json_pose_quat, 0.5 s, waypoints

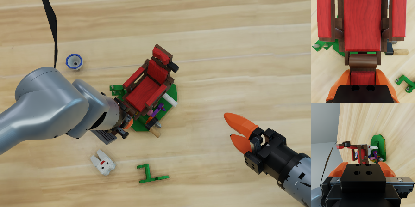R 236 -151 244, 69 49 -54, -44 -31 -84, 63. L 309 68 117, 18 -17 -97, -71 -70 -1, 36. Camera 138 1 756, 30 -2 -95, -8 -100 0
{"right": {"position": [0.236, -0.151, 0.244], "rotation": [0.425, -0.779, 0.404, -0.219], "gripper": 0.063}, "left": {"position": [0.309, 0.068, 0.117], "rotation": [0.046, 0.915, -0.384, 0.116], "gripper": 0.036}}

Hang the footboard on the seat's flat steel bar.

{"right": {"gripper": 0.064}, "left": {"position": [0.309, 0.068, 0.108], "rotation": [0.046, 0.915, -0.383, 0.116], "gripper": 0.022}}
